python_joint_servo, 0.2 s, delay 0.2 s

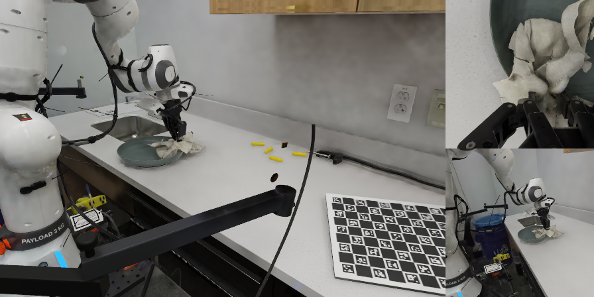R joints 3 14 17 -128 -14 147 39, 539 184 63, 12 -3 -99, 14 99 -1, 32. Camera -133 -690 484, 67 64 -38, 69 -72 0
arm.servo_j([0.051, 0.237, 0.288, -2.240, -0.245, 2.560, 0.676])
arm.gripper.move(0.032)

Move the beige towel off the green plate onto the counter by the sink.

arm.servo_j([0.053, 0.194, 0.328, -1.997, -0.148, 2.272, 0.554])
arm.gripper.move(0.000)
